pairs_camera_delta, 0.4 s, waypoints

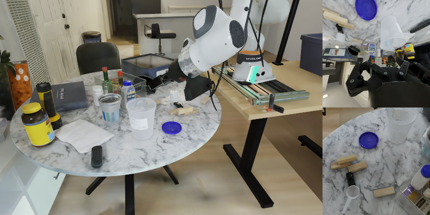R -21 -78 741, -62 31 72, -65 32 -69, 89. Camera 501, 0 -87 -49

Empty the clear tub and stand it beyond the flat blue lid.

position x=+2 y=+0 z=-2 rotation rx=-0.5 ry=-0.3 rz=-0.1 grip=+1
